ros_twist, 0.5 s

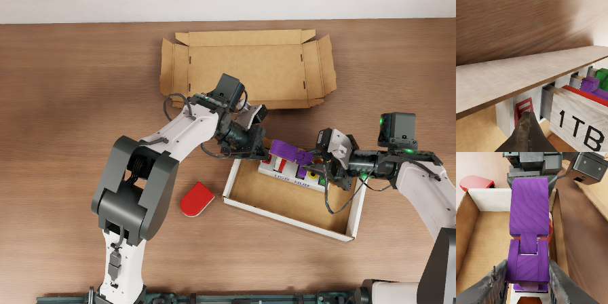R 302 -142 112, 26 80 -54, 95 -32 -2, 31. L 338 -47 49, -18 -67 -72, -23 -69 69, 0. Camera 33 30 886, 35 1 -94, -1 -100 -1

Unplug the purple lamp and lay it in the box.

right_twist: {linear: {x: 0.000, y: 0.000, z: 0.000}, angular: {x: 0.00, y: 0.00, z: 0.00}}
right_gripper: {position: 0.028}
left_twist: {linear: {x: 0.001, y: -0.001, z: 0.000}, angular: {x: 0.00, y: 0.00, z: 0.00}}
left_gripper: {position: 0.000}
